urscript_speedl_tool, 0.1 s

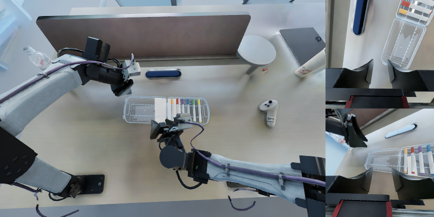R -8 517 142, -31 22 93, 88 43 19, 62. L -153 521 303, 59 78 23, 30 5 -95, 45. Camera 625, 0 93 36, 100 0 0

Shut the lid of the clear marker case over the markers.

speedl(in_tool([0.001, -0.058, 0.014, -0.02, 0.14, -0.67]), a=5) # right
rq_move(56) # right
speedl(in_tool([-0.043, -0.004, 0.074, -0.48, 0.09, 0.32]), a=5) # left
rq_move(132) # left
